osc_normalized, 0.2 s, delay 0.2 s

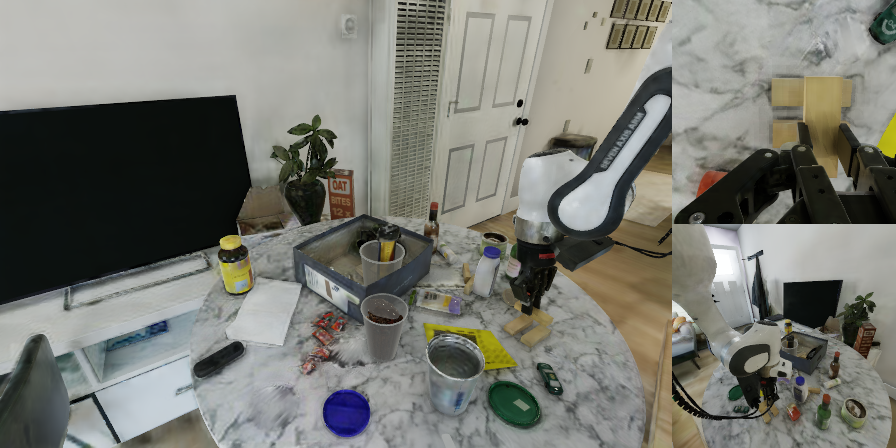R 373 -102 74, -14 4 -99, 25 97 0, 25. Camera 263 606 579, 65 -62 -44, -70 -71 -3

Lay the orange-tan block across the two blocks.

[-0.001, 0.001, -0.064, 0.000, 0.000, 0.000, 0.99]
